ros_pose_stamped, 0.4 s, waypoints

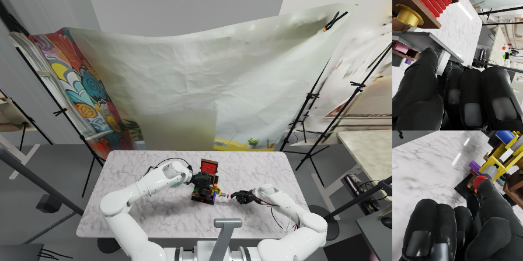R 415 -192 130, 31 95 9, 3 -10 99, 10, tips 26 -144 203, 33 -146 185, 12 -122 113, 25 -126 115, 25 -115 98. L 434 3 323, 49 -13 -86, -26 -97 -1, 14, tips -8 155 186, 2 165 190, -9 130 109, -4 127 98, 8 126 85. Camera -88 66 1320, 69 -1 -73, -1 -100 1
right_pose: {position: {x: 0.4151, y: -0.1918, z: 0.1305}, orientation: {x: 0.127, y: 0.663, z: 0.732, w: 0.096}}
right_gripper: {position: 0.0103}
right_thumb: {thumb_x: 0.0259, thumb_y: -0.1437, thumb_z: 0.2028}
right_index: {index_x: 0.0330, index_y: -0.1460, index_z: 0.1849}
right_middle: {middle_x: 0.0123, middle_y: -0.1218, middle_z: 0.1126}
right_ring: {ring_x: 0.0253, ring_y: -0.1257, ring_z: 0.1147}
right_little: {little_x: 0.0252, little_y: -0.1146, little_z: 0.0979}
left_pose: {position: {x: 0.4339, y: 0.0030, z: 0.3226}, orientation: {x: 0.956, y: -0.128, z: 0.262, w: 0.032}}
left_gripper: {position: 0.0142}
left_thumb: {thumb_x: -0.0082, thumb_y: 0.1552, thumb_z: 0.1861}
left_index: {index_x: 0.0016, index_y: 0.1649, index_z: 0.1897}
left_middle: {middle_x: -0.0086, middle_y: 0.1303, middle_z: 0.1091}
left_ring: {ring_x: -0.0039, ring_y: 0.1265, ring_z: 0.0977}
left_little: {little_x: 0.0085, little_y: 0.1260, little_z: 0.0853}

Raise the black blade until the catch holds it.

right_pose: {position: {x: 0.4151, y: -0.1918, z: 0.1304}, orientation: {x: 0.127, y: 0.663, z: 0.732, w: 0.096}}
right_gripper: {position: 0.0093}
right_thumb: {thumb_x: 0.0258, thumb_y: -0.1432, thumb_z: 0.2030}
right_index: {index_x: 0.0329, index_y: -0.1462, index_z: 0.1851}
right_ring: {ring_x: 0.0252, ring_y: -0.1257, ring_z: 0.1146}
right_little: {little_x: 0.0250, little_y: -0.1146, little_z: 0.0977}
left_pose: {position: {x: 0.4340, y: 0.0028, z: 0.3098}, orientation: {x: 0.956, y: -0.128, z: 0.261, w: 0.031}}
left_gripper: {position: 0.0000}
left_thumb: {thumb_x: -0.0086, thumb_y: 0.1553, thumb_z: 0.1862}
left_index: {index_x: 0.0015, index_y: 0.1650, index_z: 0.1898}
